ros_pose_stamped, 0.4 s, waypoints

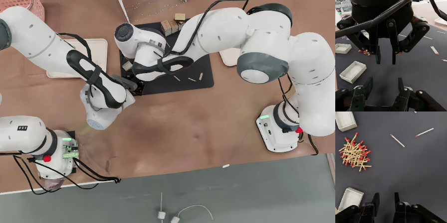R 334 85 44, 11 -7 -99, -53 -85 0, 32. L 281 115 34, 73 -45 -51, -52 -85 0, 50. Camera -163 3 1040, 25 -2 -97, -11 -99 -1
right_pose: {position: {x: 0.3336, y: 0.0851, z: 0.0442}, orientation: {x: 0.959, y: -0.275, z: 0.065, w: 0.017}}
right_gripper: {position: 0.0320}
left_pose: {position: {x: 0.2809, y: 0.1155, z: 0.0342}, orientation: {x: 0.835, y: -0.236, z: 0.478, w: 0.134}}
left_gripper: {position: 0.0500}

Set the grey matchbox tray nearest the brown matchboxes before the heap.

right_pose: {position: {x: 0.4702, y: 0.0739, z: 0.0770}, orientation: {x: 0.984, y: -0.173, z: 0.028, w: 0.006}}
right_gripper: {position: 0.0459}
left_pose: {position: {x: 0.2809, y: 0.1153, z: 0.0343}, orientation: {x: 0.835, y: -0.236, z: 0.478, w: 0.134}}
left_gripper: {position: 0.0502}
